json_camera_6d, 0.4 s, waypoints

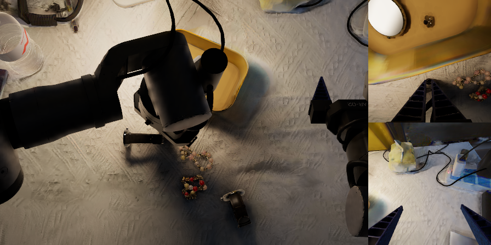R 283 -69 943, 0 -71 70, 100 0 0, 103. L -37 11 1009, -5 21 98, 75 65 -10, 12. Camera 1011, 0 -16 -99
{"right": {"position": [0.283, -0.069, 0.943], "rotation": [-0.002, -0.703, -0.711, 1.000, -0.003, 0.000], "gripper": 0.103}, "left": {"position": [-0.037, 0.011, 1.009], "rotation": [0.655, -0.731, 0.191, 0.754, 0.649, -0.103], "gripper": 0.012}}

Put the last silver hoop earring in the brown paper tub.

{"right": {"position": [0.283, -0.069, 0.943], "rotation": [-0.002, -0.703, -0.711, 1.000, -0.003, 0.000], "gripper": 0.103}, "left": {"position": [-0.033, 0.005, 0.997], "rotation": [0.649, -0.740, 0.174, 0.760, 0.642, -0.102], "gripper": 0.000}}
